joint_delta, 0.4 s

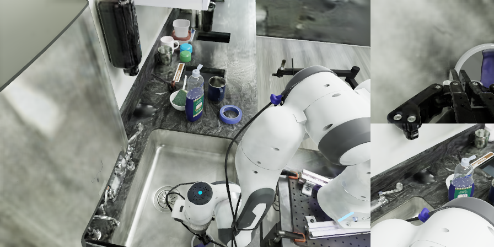R joints 19 43 0 -126 1 168 -24, 487 167 20, -2 -1 -100, -65 76 1, 7. Camera 474 472 992, 13 -65 -74, -98 -19 0

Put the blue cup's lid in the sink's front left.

R502502498507497499506493
